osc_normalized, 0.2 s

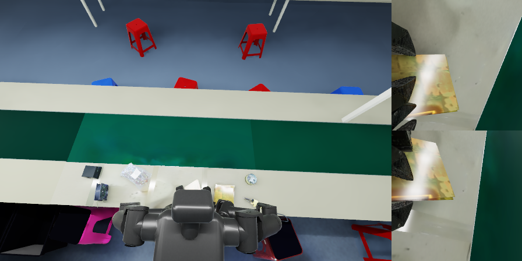R 208 -42 77, 52 32 -79, 30 -94 -19, 34. L 181 41 78, 42 -6 -91, 31 -93 21, 34. Camera 70 -18 1469, 43 2 -90, 4 -100 0

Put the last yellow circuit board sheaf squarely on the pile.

[-0.018, -0.303, 0.001, -0.009, -0.004, -0.118, 0.30, 0.006, -0.296, 0.000, 0.000, -0.013, -0.104, 0.31]
